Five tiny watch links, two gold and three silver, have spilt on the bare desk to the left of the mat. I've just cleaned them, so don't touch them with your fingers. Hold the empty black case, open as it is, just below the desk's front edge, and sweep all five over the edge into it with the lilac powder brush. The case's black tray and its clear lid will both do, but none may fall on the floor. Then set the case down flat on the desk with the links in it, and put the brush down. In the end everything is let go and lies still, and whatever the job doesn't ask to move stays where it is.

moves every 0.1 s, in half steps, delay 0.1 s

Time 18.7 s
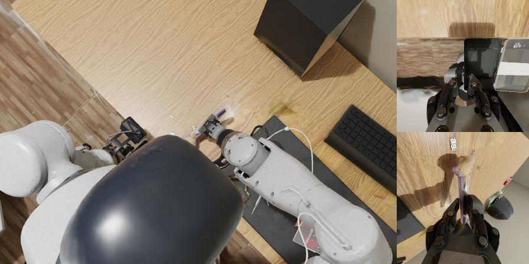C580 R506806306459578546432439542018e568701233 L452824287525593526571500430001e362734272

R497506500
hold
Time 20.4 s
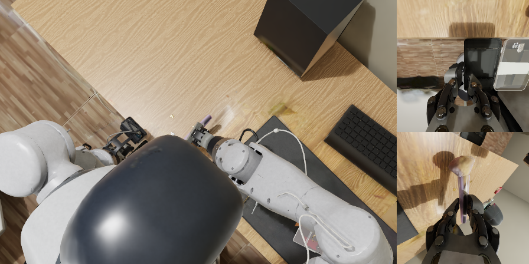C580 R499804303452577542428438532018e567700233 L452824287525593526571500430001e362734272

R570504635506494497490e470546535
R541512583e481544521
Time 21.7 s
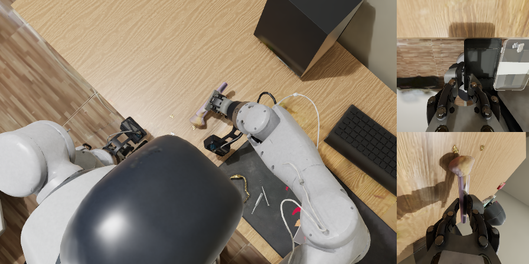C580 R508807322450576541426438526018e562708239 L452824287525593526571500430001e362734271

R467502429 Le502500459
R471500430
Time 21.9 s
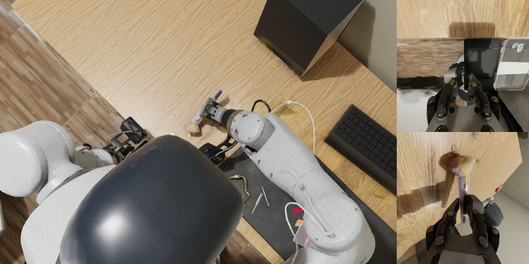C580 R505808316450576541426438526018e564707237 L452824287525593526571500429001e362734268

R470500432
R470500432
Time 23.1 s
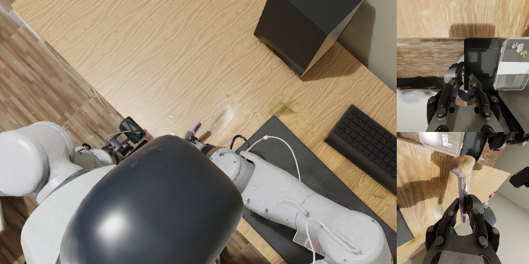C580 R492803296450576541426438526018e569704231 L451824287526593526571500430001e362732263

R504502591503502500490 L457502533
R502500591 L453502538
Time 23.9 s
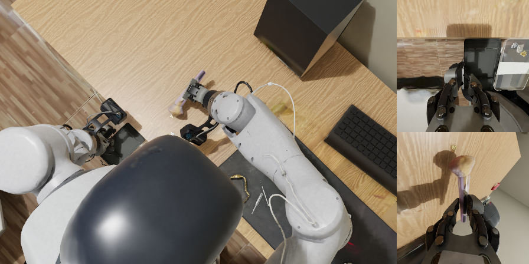C580 R494804331451575544427437525018e556713244 L439824299526593526571500430001e358722265

R496518499
R499512499
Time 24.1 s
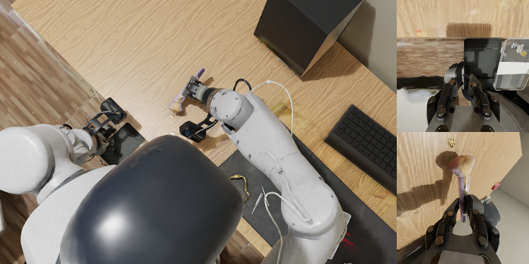C580 R494806332451575544427437525018e554714245 L438824299525593526571500430001e358722265

R500504500
hold
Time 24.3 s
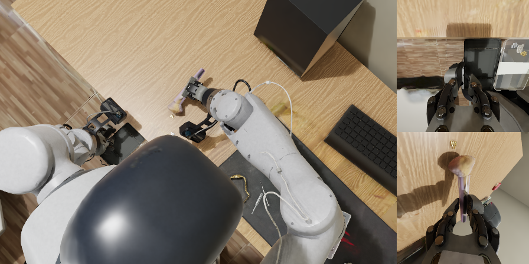C580 R494807332451575544427437525018e554715245 L438824300525593526571500430001e358722265

hold
hold
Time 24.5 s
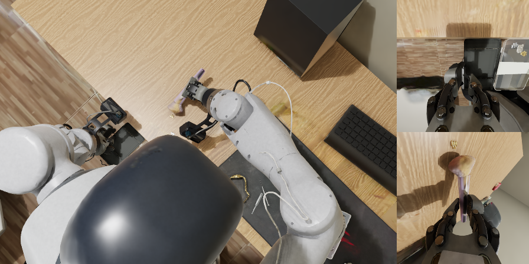C580 R494807332451575544427437525018e554715245 L438824300525593526571500430001e358722265

R496502493503500500490
R493502487506500500490
R479504459
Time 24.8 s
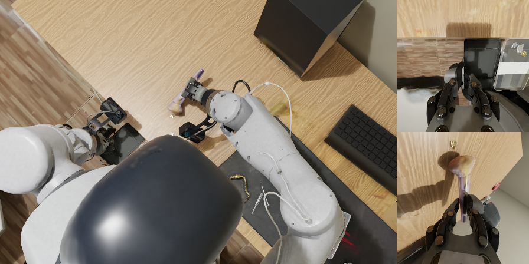C580 R493807331451574545427437524018e555715244 L438824300525593526571500430001e358722266

R470502437
R464502426
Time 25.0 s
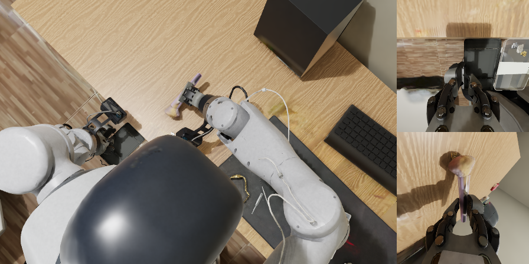C580 R490807327451574546427436523018e556715243 L438824300525593526571500430001e358722266

R467500426
R468500427
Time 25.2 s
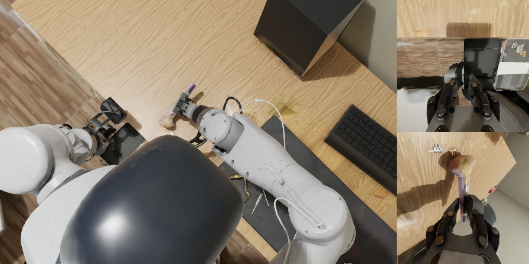C580 R487807320451574546427436523018e559714241 L438824300525593526571500430001e358722266

R467500429
R466500427e522514479
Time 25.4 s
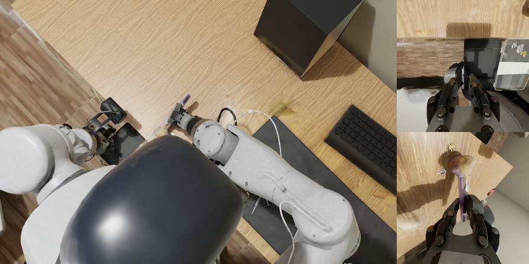C580 R483807313451574546427436523018e561714240 L438824300525593526571500430001e358722266

R464500426e519518479
R475488452
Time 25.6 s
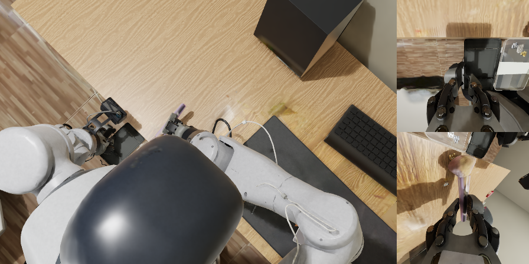C580 R480808306451574546426437523018e563715238 L438824300525593526571500430001e358722266

R490474479
R532472522503514500490
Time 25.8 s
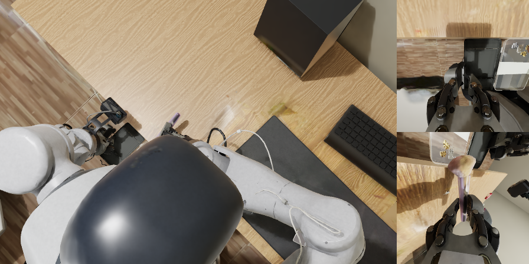C580 R477806301450574545427436524018e564715236 L438824300525593526571500430001e358722266

R562478546503524500490
R601492566506538500490
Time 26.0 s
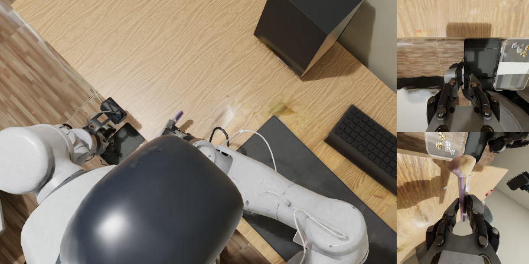C580 R481804303453574548428436527018e565714235 L438824300525593526571500430001e358722266

R629502581507548499490
R584516546503530500490
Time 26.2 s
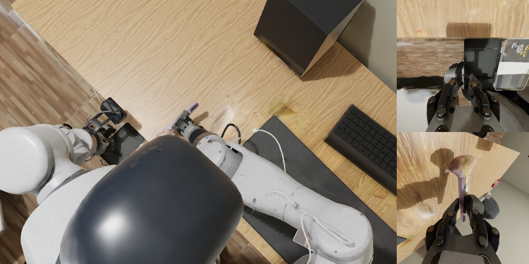C580 R492803311461572557433435536018e567715233 L438824300525593526571500430001e358722266

R527520513501510499490e504524490
R499516499e499520496
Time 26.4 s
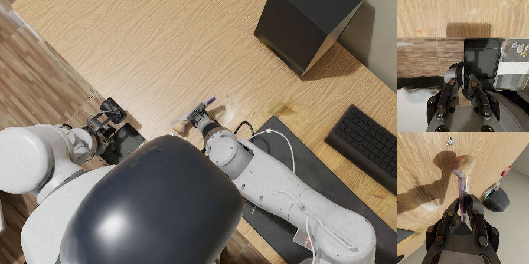C580 R499805315466572560436435541018e569717231 L438824300525593526571500430001e358722266

R500510500
R503504503
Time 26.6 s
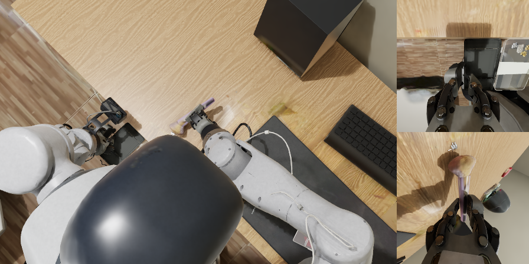C580 R498807314466572560436435541018e568718231 L438824300525593526571500430001e358722266

hold
hold
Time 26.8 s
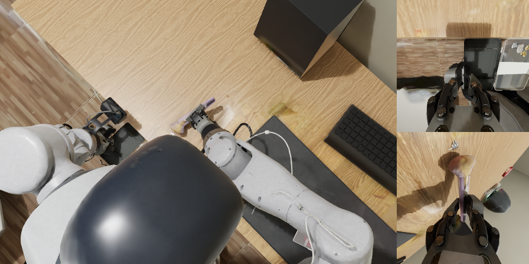C580 R499807315466572560436435541018e568719230 L438824300525593526571500430001e358722266

hold
R496500496
R490502490
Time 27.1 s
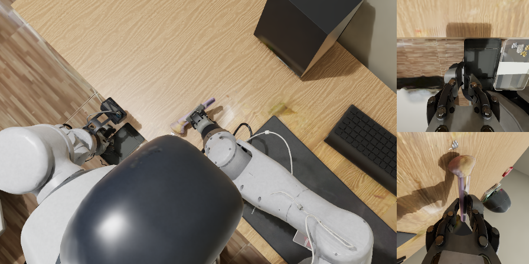C580 R499807315466572561436435541018e568719230 L438824300525593526571500430001e358722266

R471502470
R457504453
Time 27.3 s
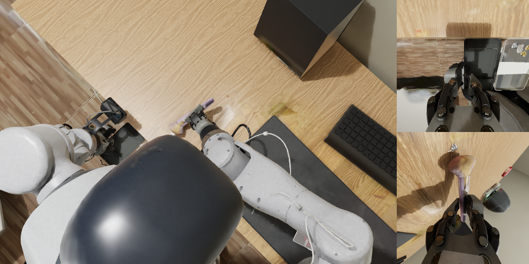C580 R497807314467572561436435541018e568719230 L438824300525593526571500430001e358722266

R448504441
R448504441
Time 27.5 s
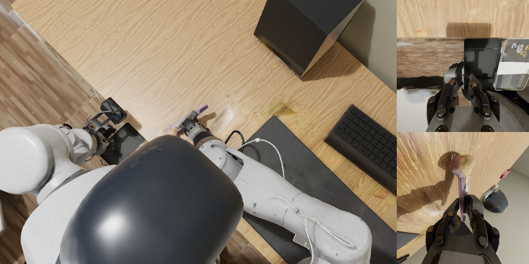C580 R493807309467572561436435541018e568721230 L438824300525593526571500430001e358722266

R450504443
R448504441
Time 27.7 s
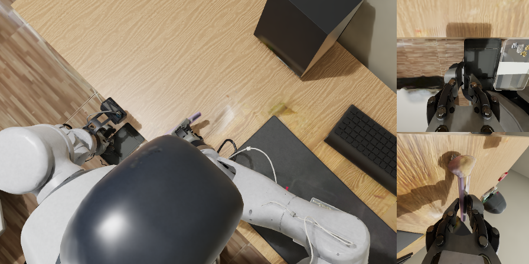C580 R488807304467572562436435541018e568723230 L438824300525593526571500430001e358722266

R464490460e500520492
R480476480e507506490
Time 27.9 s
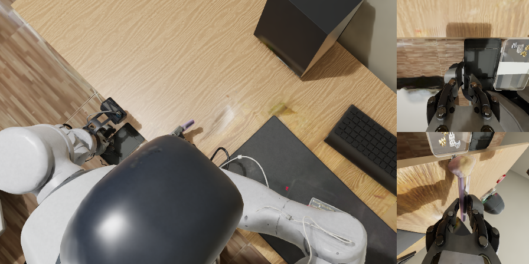C580 R484807298467572561436435541018e568725230 L438824300525593526571500430001e358722266

R523478495489504503490
R554490492473508504490
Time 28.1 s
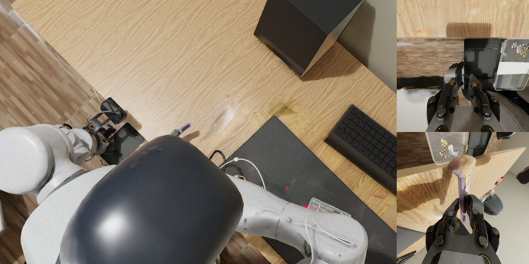C580 R482805296466573559436436543018e568725228 L438824300525593526571500430001e358722266

R571490498470512501490
R572488502470512501490
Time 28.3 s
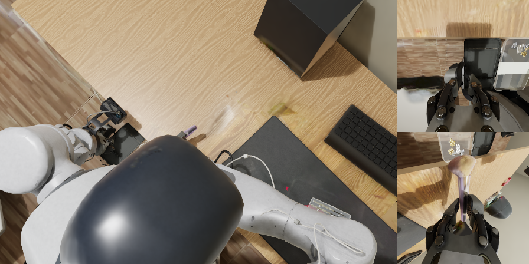C580 R488805295467579551439441552018e571721226 L438824300525593526571500430001e358722266

R569490500470510501490
R572488500472510502490
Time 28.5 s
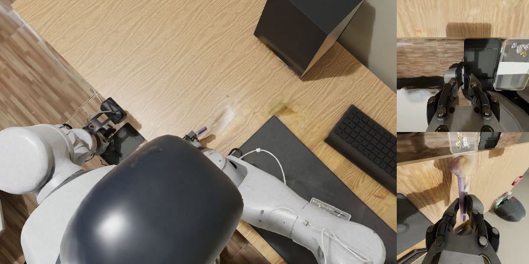C580 R494804294467585542441447561018e573718225 L438824300525593526571500430001e358722266

R571490498470510501490
R572490500470512501490
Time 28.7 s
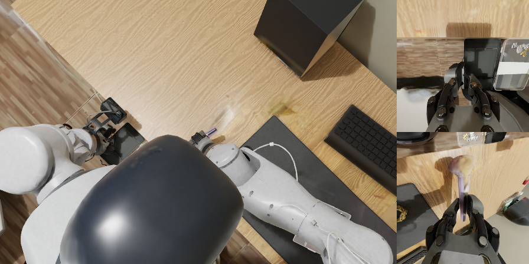C580 R501804293467589533443454568018e574714224 L438824300525593526571500430001e358722266

R542492503484506501490
R518494507
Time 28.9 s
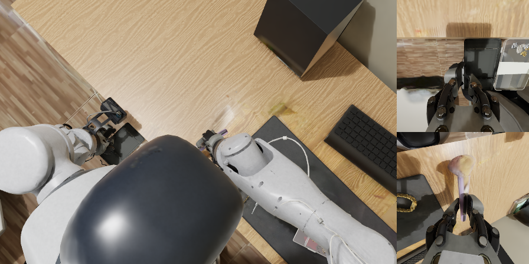C580 R507803293468591525446460574018e575711223 L438824300525593526571500430001e358722266

hold
hold
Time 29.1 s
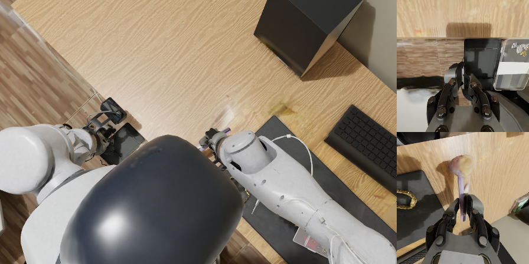C580 R508803293468591525446461575018e575711223 L438824300525593526571500430001e358722266

hold
R515510516487504501490 L494498497
R528520532476506501490 L489496494
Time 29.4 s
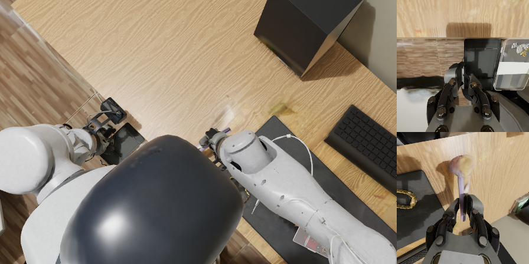C580 R508803293468592523447462576018e574711224 L438824300525593526571500430001e358722265

R533522546473508501490 L479486501
R529522544473508504490e448480567 L473476510
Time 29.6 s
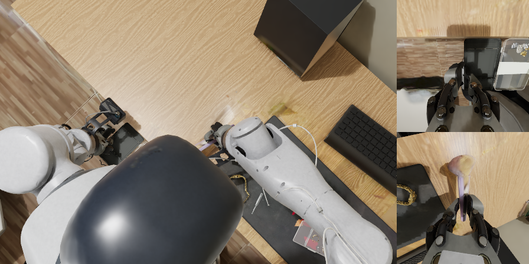C580 R512805297467593515449469580018e571710228 L437823299526593526571500430001e357720265

R531524543475508502490e440478570 L471470519503500500499
R539524546476506498490 L471468525
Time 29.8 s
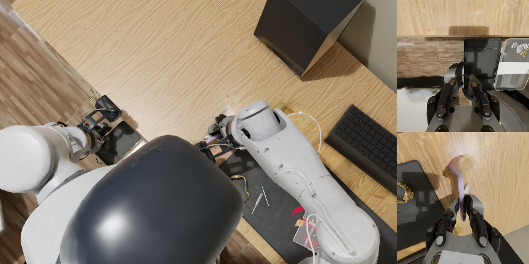C580 R514808300465593506452477585018e566709234 L435820301527593526571500430001e356716265

R526528536482504498490 L501480541
R515534524489502500490 L533490560e510556521
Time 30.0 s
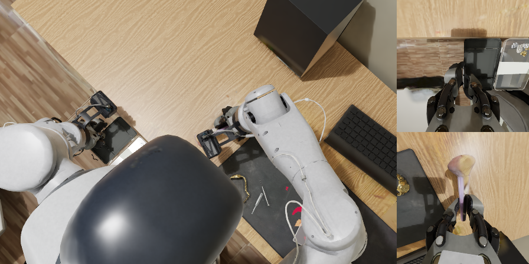C580 R518810305465594499454484587018e561709240 L434817304526593526571500430001e356713265

R504536510494500500490e460508531 L557492573e516582540
R504534507e469504522 L561496574500500500499
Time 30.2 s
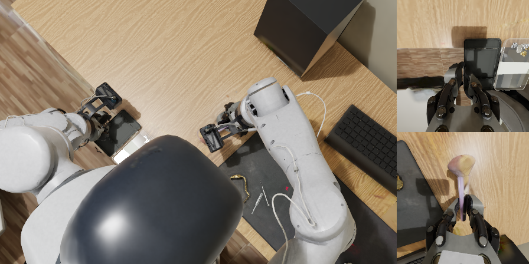C580 R519813307464593496455486588018e557711243 L438816310526593526571500430001e357719268

R504524501 L564498574
R501516501 L567498574
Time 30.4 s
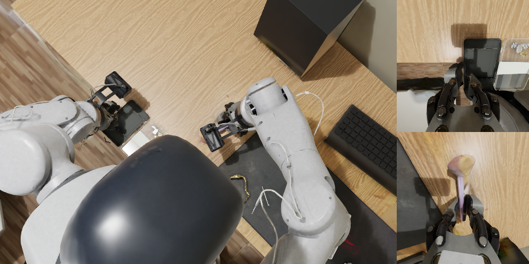C580 R520816307465594496454487588018e554711245 L444816317525593525571500430001e359727274

R497512497 L565500570
R499508499 L567502569
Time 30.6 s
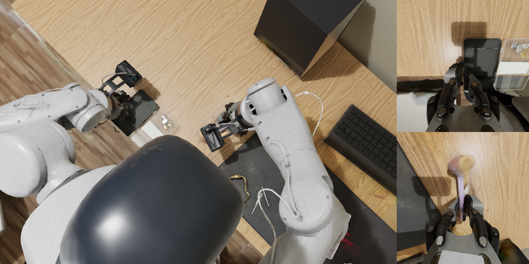C580 R520817307466594496454487588018e553712246 L450816324525593525571500430001e363734282

R497506500e489492508 L550506554e542552543
R499506499e487490510 L536508540e534538523
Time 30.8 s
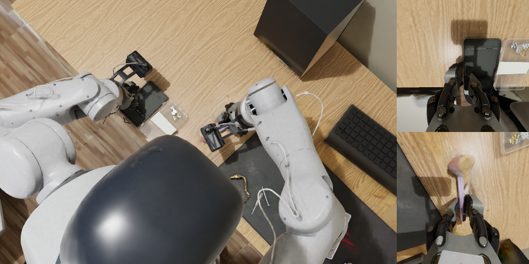C580 R520818307465594496455487588018e553712246 L456817330525593526571500429001e367740288

R501506496 L518512519
R501504496 L508512509
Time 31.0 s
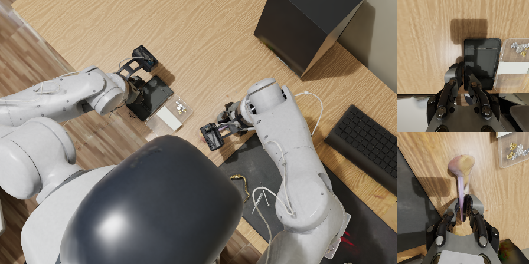C580 R520818308465593496455486588018e552711247 L460817333526593526571500429001e370743290

R501504496 L501510501
R501504496 L501506501
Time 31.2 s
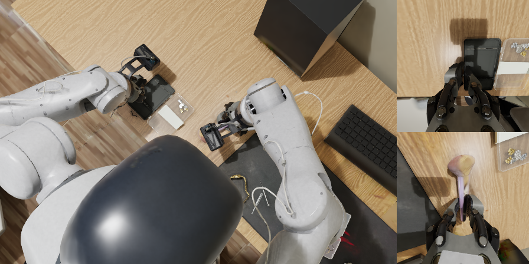C580 R520818308465594496455486588018e552711247 L460818334526593526571500429001e371744291

R501504496 L500504500
R501504496 L499504499
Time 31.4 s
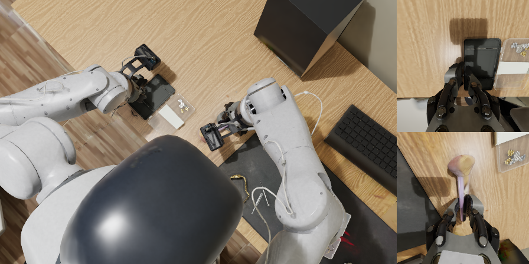C580 R520818308465594496455486588018e552711247 L461819334526593526571500429001e371744291

R501504496 L497504500
R501504496 L497502500
R501504496
R501504496
R501504496
R501504496
R501504496499500499521 L499502499500500500525
R501502496499500499521 L499502499500500500525
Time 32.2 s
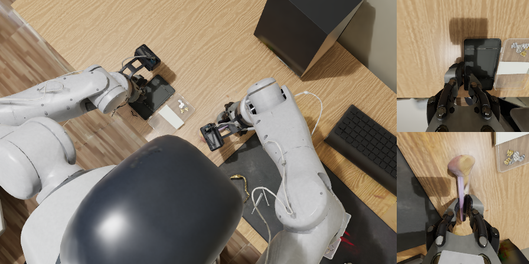C580 R520818308465594496455487588019e552711247 L460819334526593526571500429004e371744291

R499502496499500499517 L500500500500500500518
R497498500
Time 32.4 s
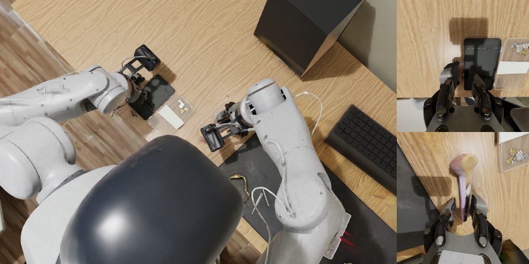C580 R520818307466594496454487588035e552711247 L460819334526593526571500429023e371744291

R499484501 L499488499
R499470501 L497476497
